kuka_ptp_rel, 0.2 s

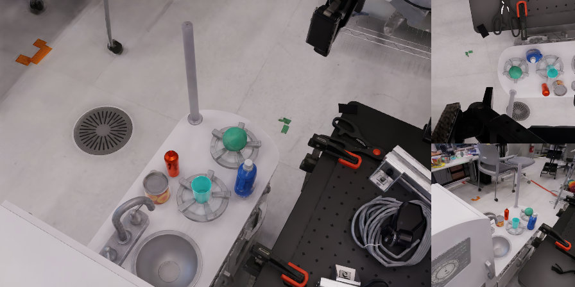R joints -8 -32 -1 -149 -12 121 1, 379 -96 585, 4 -16 -99, 8 98 -16, 87. Camera 270 412 1059, 28 -45 -85, -85 -53 0

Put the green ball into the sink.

PTP_REL {A1 -0.13, A2 3.97, A3 -0.67, A4 -0.45, A5 -0.24, A6 4.32, A7 -0.19}
